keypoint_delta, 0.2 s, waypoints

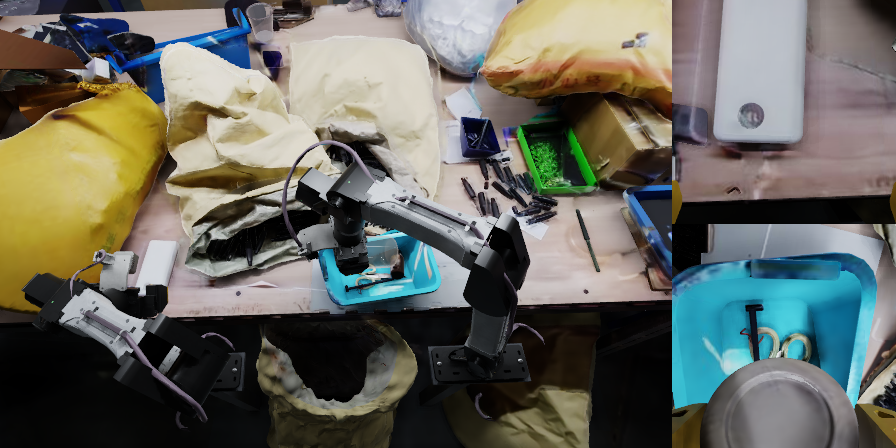R 9 760 369, -3 100 3, -20 -4 98, 61. L -448 821 303, 2 84 54, 100 -2 -1, 93. Camera 926, -2 87 50, 100 2 0

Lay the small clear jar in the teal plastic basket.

R500500500492498540508501461 L494510496508494506500493515
